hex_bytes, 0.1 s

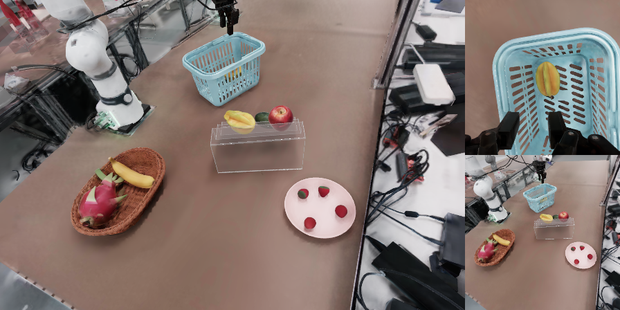R -87 473 1098, -14 97 19, 52 24 -82, 35. Camera 739, -10 75 66, 99 13 0

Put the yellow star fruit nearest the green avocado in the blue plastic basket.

7D99797D67D182C92C752
